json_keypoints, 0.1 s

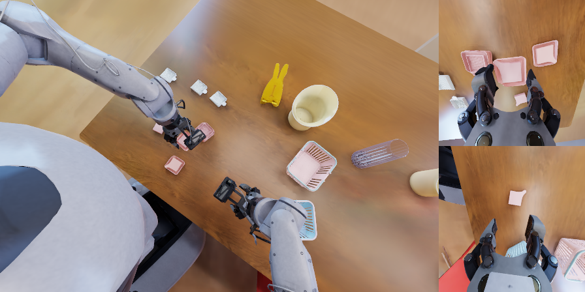R 286 -183 101, -9 42 -90, 98 20 0, 65. L 288 108 71, 2 -34 -94, -100 -3 -1, 62. Camera 223 -144 847, 18 18 -97, 73 -68 1
{"right": {"points": [296.4, -233.4, 209.1, 244.5, -191.6, 100.7, 327.5, -174.9, 100.5]}, "left": {"points": [285.4, 148.7, 184.3, 246.3, 106.8, 71.0, 328.8, 109.0, 71.8]}}

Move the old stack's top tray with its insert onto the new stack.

{"right": {"points": [298.4, -234.6, 210.3, 246.7, -193.2, 101.4, 330.7, -176.6, 101.5]}, "left": {"points": [246.9, 150.5, 179.0, 215.1, 107.3, 66.4, 282.7, 111.5, 66.2]}}
